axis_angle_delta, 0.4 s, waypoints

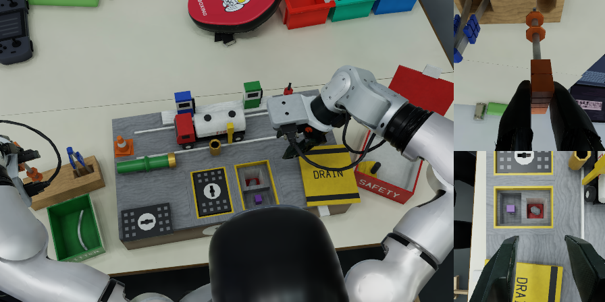R 292 -97 186, -2 50 -87, 100 4 0, 39. L 339 372 176, 46 8 -89, -21 98 -2, 13. Camera -55 55 849, 46 -7 -88, -14 -99 0

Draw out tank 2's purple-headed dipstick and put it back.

right position: 0.0 0.0 0.0; gripper: 4.0
left position: 0.3 1.3 -1.2; rotation: 0.79 0.47 0.39 1.3; gripper: 0.0
